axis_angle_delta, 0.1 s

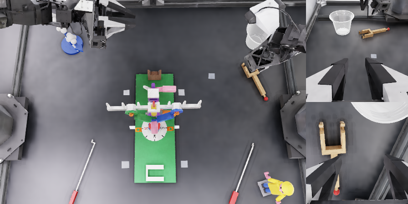R 184 -334 89, 25 -15 -96, 36 -90 23, 50. L 229 54 211, 0 -98 -21, -100 -1 1, 21. Camera -156 -7 800, 29 1 -96, -1 -100 -1

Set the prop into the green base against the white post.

right position: -0.7 1.3 -1.3; rotation: 0.61 0.76 -0.22 7.2; gripper: 5.1
left position: 0.0 0.0 0.0; gripper: 2.2
